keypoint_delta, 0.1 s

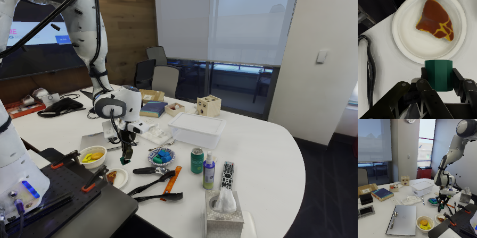R -267 539 644, -22 97 -8, -43 -2 90, 37. Camera 649, -1 46 89, 100 2 0

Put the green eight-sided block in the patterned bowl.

R521478530489498520515501451
